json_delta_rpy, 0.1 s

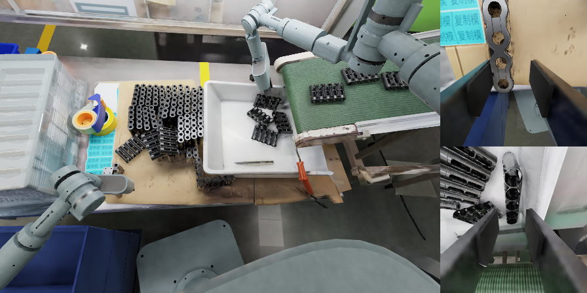R 674 -493 120, -20 -46 -86, 91 -42 1, 33. L 453 164 57, 15 -4 -99, -29 -96 0, 44. Base. Head -21 67. Camera 215 -20 792, 36 -25 -90, -33 -94 13

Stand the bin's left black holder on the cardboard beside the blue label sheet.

{"right": {"position": {"x": -1.6, "y": -4.0, "z": -7.8}, "rotation": {"roll": -0.1, "pitch": -0.1, "yaw": 0.2}}, "left": {"position": {"x": 0.6, "y": -0.1, "z": -2.0}, "rotation": {"roll": 0.1, "pitch": -0.2, "yaw": -0.3}}}
